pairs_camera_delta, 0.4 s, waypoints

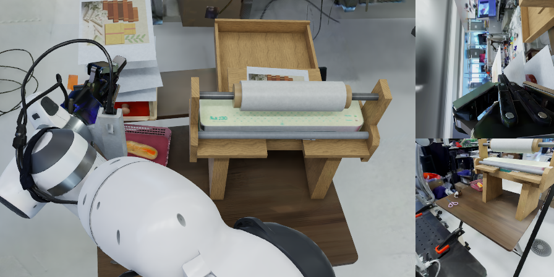R -175 -149 914, 40 -75 52, -5 55 83, 1. Camera 1093, 6 -54 -84

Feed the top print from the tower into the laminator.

position x=+1 y=+18 z=-11 rotation rx=+0.5 ry=-1.3 rz=-1.9 grip=-1
